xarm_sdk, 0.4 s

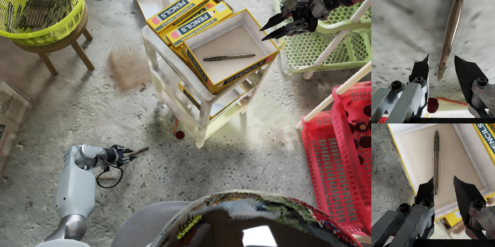R 552 -104 664, -5 63 -78, 97 23 12, 22. L 359 294 14, 29 -46 -84, 85 53 0, 28. Camera 115 38 1232, 32 3 -95, 11 -99 0
right.set_servo_cartesian([551.9, -103.5, 663.6, 171.3, -38.1, 108.6])
right.set_gripper_position(202)
left.set_servo_cartesian([359.0, 293.7, 13.8, -179.9, 33.1, 122.3])
left.set_gripper_position(259)

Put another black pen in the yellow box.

right.set_servo_cartesian([551.8, -103.5, 663.6, 171.3, -38.0, 108.5])
right.set_gripper_position(208)
left.set_servo_cartesian([361.6, 293.3, 10.6, -180.1, 33.1, 122.1])
left.set_gripper_position(255)
